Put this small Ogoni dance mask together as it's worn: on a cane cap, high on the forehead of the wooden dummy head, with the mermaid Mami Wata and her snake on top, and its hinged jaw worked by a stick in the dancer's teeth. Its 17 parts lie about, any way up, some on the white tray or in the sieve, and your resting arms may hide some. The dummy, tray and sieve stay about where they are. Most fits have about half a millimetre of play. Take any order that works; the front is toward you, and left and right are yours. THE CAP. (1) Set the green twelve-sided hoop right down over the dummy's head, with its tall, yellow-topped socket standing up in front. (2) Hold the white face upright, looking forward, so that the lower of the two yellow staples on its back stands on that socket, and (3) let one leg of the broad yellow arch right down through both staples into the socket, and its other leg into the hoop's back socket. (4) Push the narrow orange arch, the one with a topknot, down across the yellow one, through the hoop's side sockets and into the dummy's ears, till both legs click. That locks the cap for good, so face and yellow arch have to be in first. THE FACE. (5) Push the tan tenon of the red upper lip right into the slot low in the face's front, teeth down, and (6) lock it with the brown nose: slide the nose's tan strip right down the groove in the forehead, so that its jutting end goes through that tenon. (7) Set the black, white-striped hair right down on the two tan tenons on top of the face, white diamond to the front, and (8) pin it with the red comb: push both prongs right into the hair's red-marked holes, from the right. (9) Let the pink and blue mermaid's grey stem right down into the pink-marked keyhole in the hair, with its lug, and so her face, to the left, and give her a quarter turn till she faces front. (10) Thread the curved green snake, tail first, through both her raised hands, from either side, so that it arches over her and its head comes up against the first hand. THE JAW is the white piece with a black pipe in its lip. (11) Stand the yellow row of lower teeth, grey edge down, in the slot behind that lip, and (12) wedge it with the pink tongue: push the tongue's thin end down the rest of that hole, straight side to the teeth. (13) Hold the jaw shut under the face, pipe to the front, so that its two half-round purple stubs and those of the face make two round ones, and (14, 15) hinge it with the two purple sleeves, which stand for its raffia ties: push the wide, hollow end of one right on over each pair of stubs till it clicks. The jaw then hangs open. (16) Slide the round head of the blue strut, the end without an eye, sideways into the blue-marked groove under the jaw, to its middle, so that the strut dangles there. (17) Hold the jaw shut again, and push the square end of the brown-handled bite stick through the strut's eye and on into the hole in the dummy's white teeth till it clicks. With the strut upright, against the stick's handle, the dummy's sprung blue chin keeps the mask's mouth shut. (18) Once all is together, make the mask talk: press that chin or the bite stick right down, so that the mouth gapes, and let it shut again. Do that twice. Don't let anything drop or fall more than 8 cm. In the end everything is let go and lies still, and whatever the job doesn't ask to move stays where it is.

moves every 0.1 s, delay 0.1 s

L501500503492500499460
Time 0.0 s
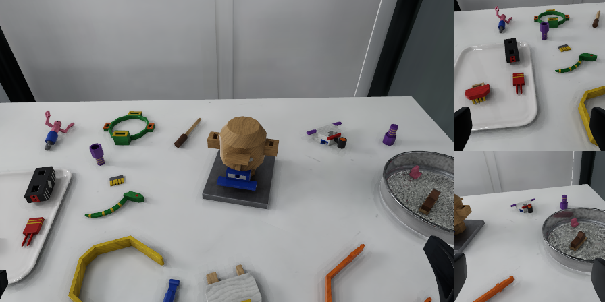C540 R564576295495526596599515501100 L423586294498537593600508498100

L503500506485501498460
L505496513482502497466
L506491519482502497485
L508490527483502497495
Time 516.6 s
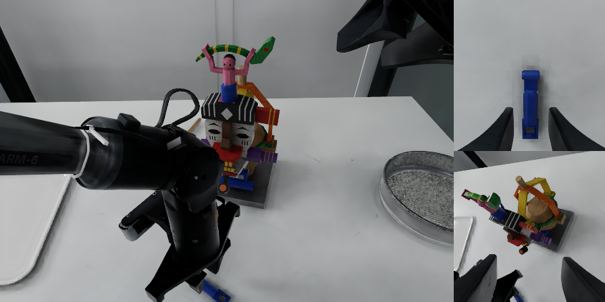C540 R532530322454565560588544521050 L492609308502600502562497579029

L507486495483500481500
L509489495484501480500
L510494494487502480505
L508500492489503481505
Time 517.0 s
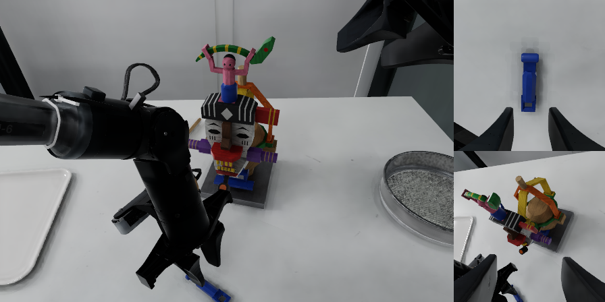C540 R532530322454565560588544521050 L494605307525596485560497580031

L506505491490503484500
L505504494493502489500
L503501497496501494500
L502499498498500497500
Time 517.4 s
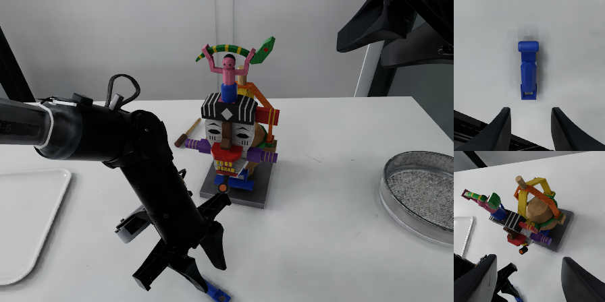C540 R532530322454565560588544521050 L496606306537590477562494578033

L501499498
L500500497
L500500497
hold
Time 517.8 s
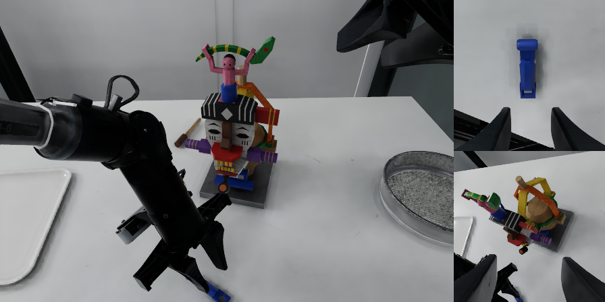C540 R532530322454565560588544521050 L496606305537590477561495579033

hold
hold
hold
L503507496
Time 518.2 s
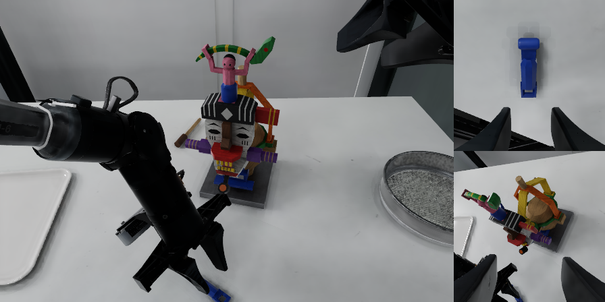C540 R532530322454565560588544521050 L496606305538589477561495579033

L506513494
L507516494
L508516495
L508513497
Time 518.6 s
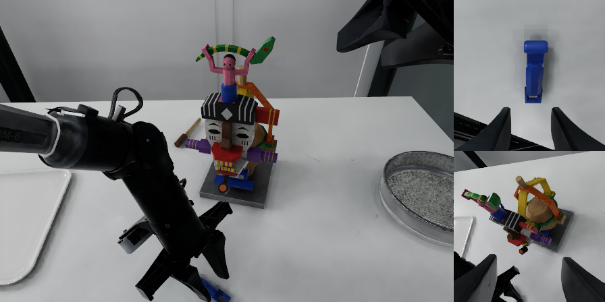C540 R532530322454565560588544521050 L497610303538589475561496579033

L507512498
L507510499
L506510499
L506509499
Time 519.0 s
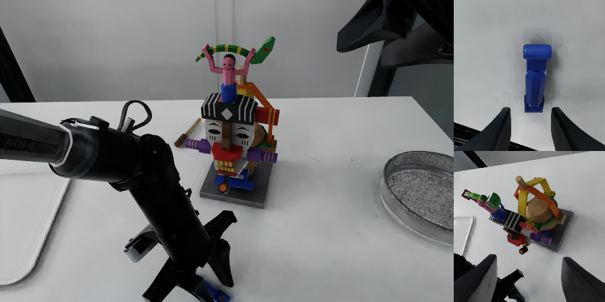C540 R532530322454565560588544521050 L498613302538589475561496579033

L505508499
L505507499
L504506499
L503504500
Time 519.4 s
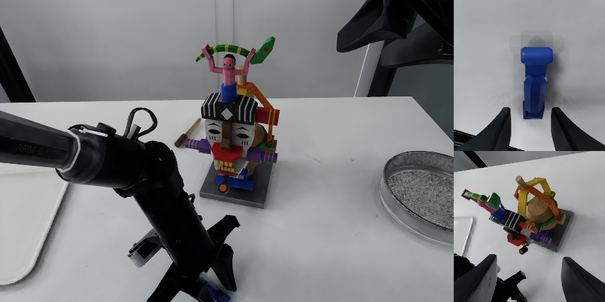C540 R532530322454565560588544521050 L499615302538589475561496579033

L502503500
L502502500
L502502500
L502502501
L502501501
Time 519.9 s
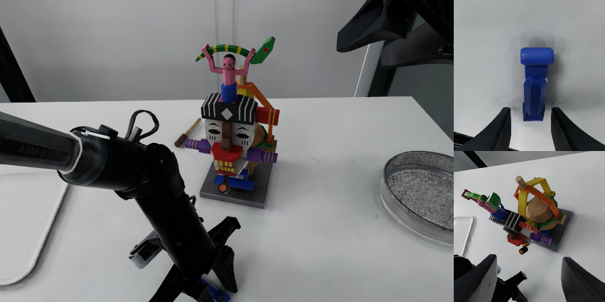C540 R532530322454565560588544521050 L500615302538589476561495579033

hold
L501500500500500501467
L500500500500500501467
L500500501500500500482
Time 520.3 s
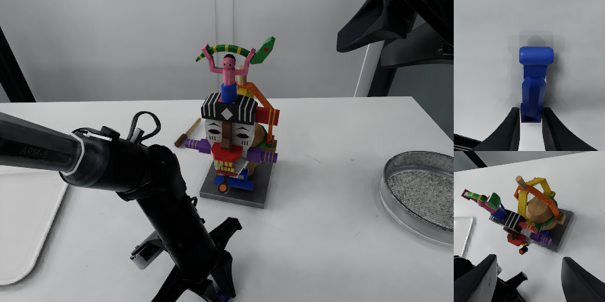C540 R532530322454565560588544521050 L500615301538589476561495579017

L500500501500500500484
L500500501500500500484
L500500501500500500484
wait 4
L500493500502500499490
L500486499505501498490
L501484500512503496490
L502485500518505495490
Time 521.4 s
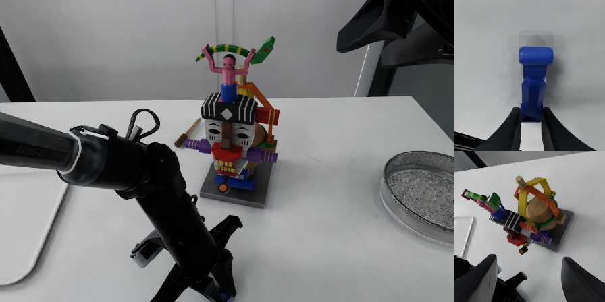C540 R532530322454565560588544521050 L501614302539589478561492579017

L502488501522506495490
L503489502524506494490
L504489504524506494490
L504489505524506495490
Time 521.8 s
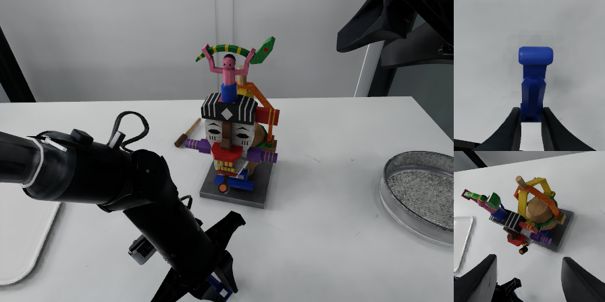C540 R532530322454565560588544521050 L501610302543590498566470569016

L505488506524506495490
L506488507524506496490
L506488508525506496490
L506488509525506497490
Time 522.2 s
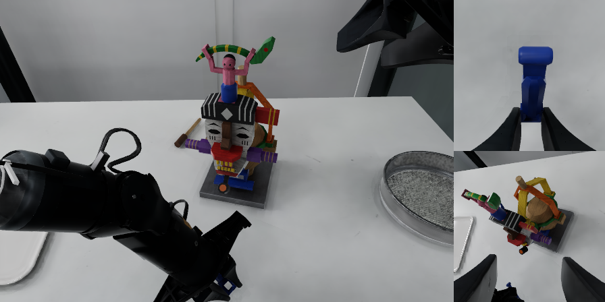C540 R532530322454565560588544521050 L503607303547587517569452553016

L506488510525506498490
L507488511525505498490
L507488512525505499490
L507488513526505500490
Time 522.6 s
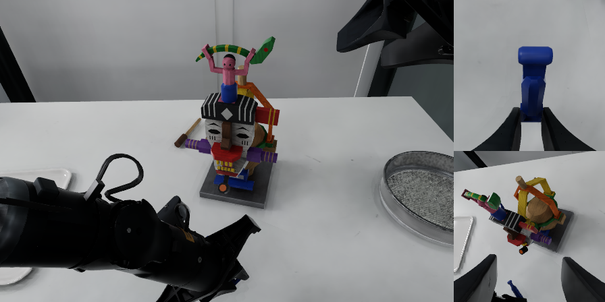C540 R532530322454565560588544521050 L505605305549580533572441536016

L508487515526505501490
L509487516527505502490
L509490517527506504490
L508493518526505505490
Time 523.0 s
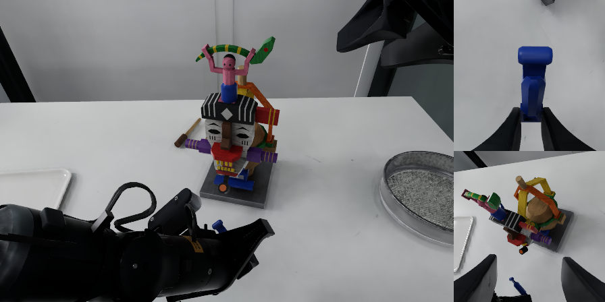C540 R532530322454565560588544521050 L510601310552567553575434510016

L508494520526503506490
L510494521526503507490
L512494524527502508490
L513492527526501508490
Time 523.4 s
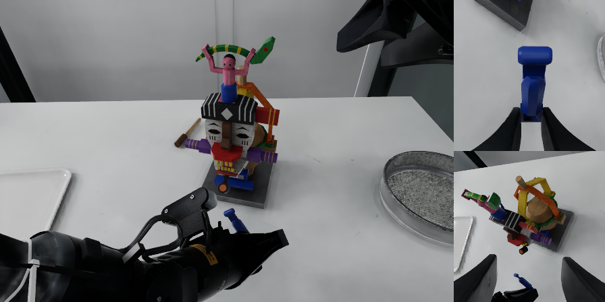C540 R532530322454565560588544521050 L513602315550556567580441490016

L514493531526501510490
L514494533526500511490
L513497536525499512490
L511500538524498513490
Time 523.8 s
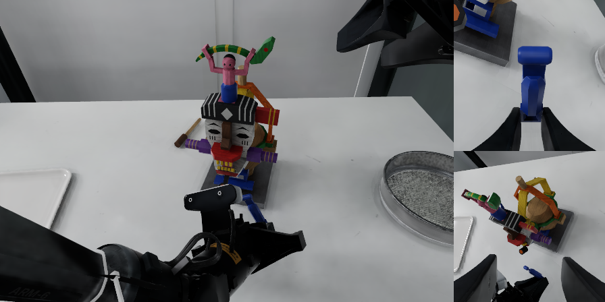C540 R532530322454565560588544521050 L517603323546544577585454476016

L507503541523497514490
L504504540520497515490
L499501532515496511490
L494501527513496510490
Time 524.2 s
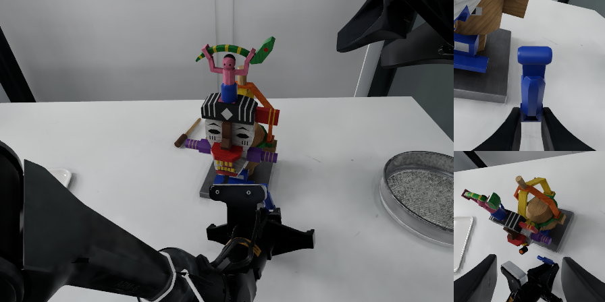C540 R532530322454565560588544521050 L521608336539533586592477467016

L492500524512496510490
L491500522511496510490
L491499519509497508490
L490496515507497505490
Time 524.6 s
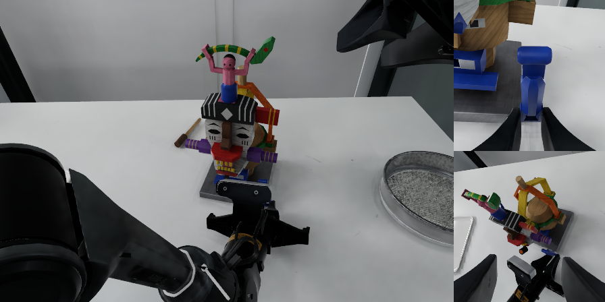C540 R532530322454565560588544521050 L520611342534528590594490468016

L489495511506497503490
L490493509505498502490
L490493508505499502490
L490494507504499503490
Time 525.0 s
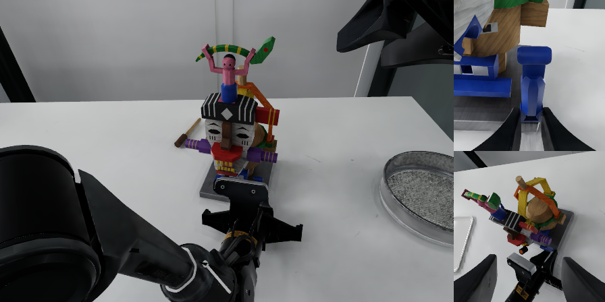C540 R532530322454565560588544521050 L517611344531527591595494469016

L489496506504499503490
L491496504504499503490
L493496503503500502490
L495495502503500501490
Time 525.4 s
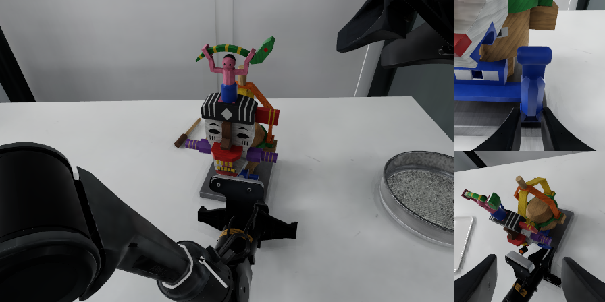C540 R532530322454565560588544521050 L515611345530526592595496470016

L496495502
L496495502
L496495502
L497496502
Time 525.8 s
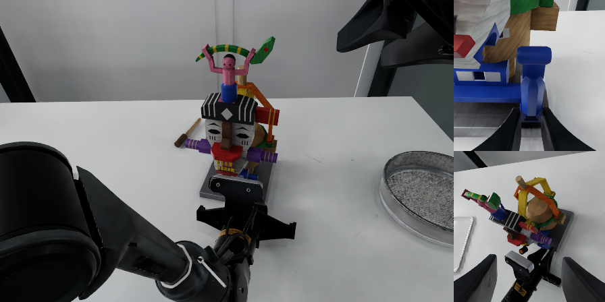C540 R532530322454565560588544521050 L515611346530525592595497470016

L499496501
L500497500
L500498500
hold
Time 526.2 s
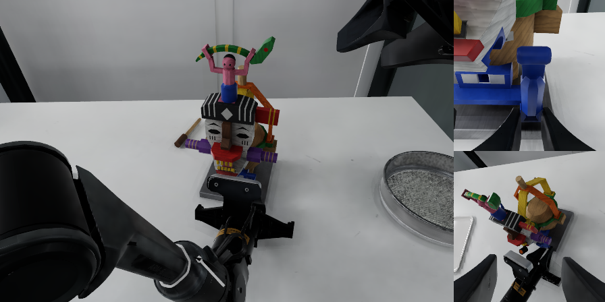C540 R532530322454565560588544521050 L514610346530524592595498470016

L501498500
L501498500
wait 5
L497500501500499502490
L495501502500499503490
L492501503500499504490
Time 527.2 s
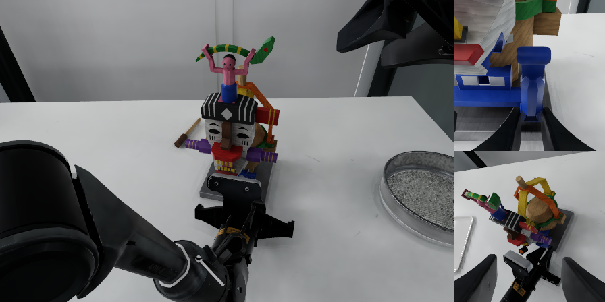C540 R532530322454565560588544521050 L514610346530524592595499469016

L492502503499498503490
L492503503
L494504502
L495504501
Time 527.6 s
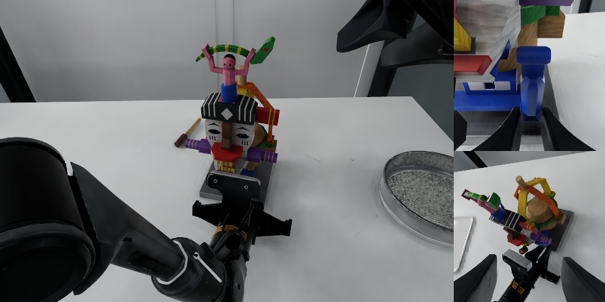C540 R532530322454565560588544521050 L513610347529524593595501470016

L496504500
L496504500
L497504500
L496503500
L496503500
